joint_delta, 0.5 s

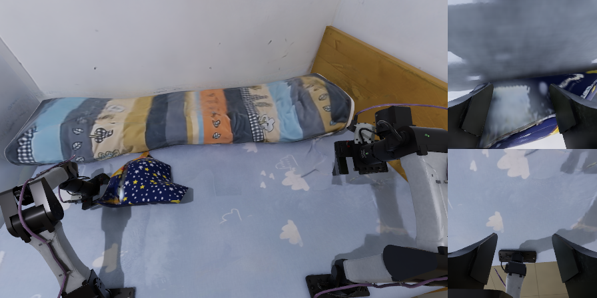R joints -10 83 107 -85 -6 -9, 274 -435 297, 50 2 -87, 1 -100 -2, 87. L joints 27 126 92 -54 24 -74, 410 495 13, 21 -35 -92, 97 21 14, 87. Camera -80 -4 812, 68 -4 -73, -5 -100 0

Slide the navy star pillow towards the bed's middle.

L493464479519510501500
